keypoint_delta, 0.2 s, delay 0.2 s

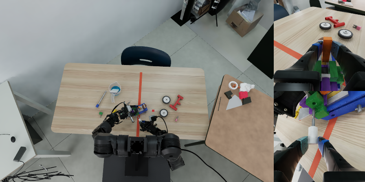R 22 1265 224, -69 48 54, 70 64 32, 15. L 2 1227 322, 90 11 42, 42 -1 -91, 13. Camera 1324, -1 94 35, 100 1 0

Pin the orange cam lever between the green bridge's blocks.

R500500503512509508491490497 L502501501494501513505501489
